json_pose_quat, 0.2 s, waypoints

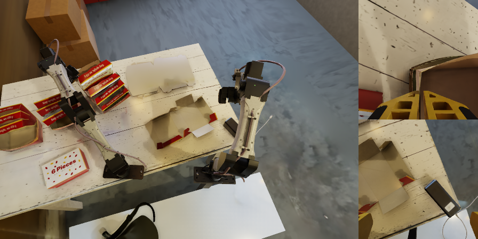R 270 -277 305, 45 -1 -89, -1 -100 0, 94. L 462 545 156, 42 12 -90, 69 -68 24, 2. Camera -195 -41 989, 46 0 -89, 3 -100 2
{"right": {"position": [0.270, -0.277, 0.305], "rotation": [0.002, 0.973, -0.005, 0.229], "gripper": 0.094}, "left": {"position": [0.462, 0.545, 0.156], "rotation": [0.033, 0.889, 0.398, 0.224], "gripper": 0.002}}

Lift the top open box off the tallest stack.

{"left": {"position": [0.460, 0.540, 0.198], "rotation": [0.009, 0.885, 0.385, 0.262], "gripper": 0.000}}
